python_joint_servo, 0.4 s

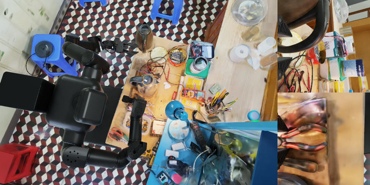R joints -66 -5 111 -90 21 13 65, 264 134 40, 1 8 -100, 11 99 8, 33. L joints 59 20 26 -83 34 -43 -18, 160 544 126, 94 19 -29, 15 -98 -16, 39. Camera 303 -56 1486, -5 19 -98, 98 19 -1
right.servo_j([-1.152, -0.088, 1.945, -1.571, 0.375, 0.220, 1.132])
right.gripper.move(0.033)
left.servo_j([1.034, 0.348, 0.448, -1.451, 0.601, -0.744, -0.322])
left.gripper.move(0.039)

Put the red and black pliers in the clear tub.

right.servo_j([-1.147, -0.177, 1.869, -1.707, 0.427, 0.241, 1.221])
right.gripper.move(0.000)
left.gripper.move(0.040)
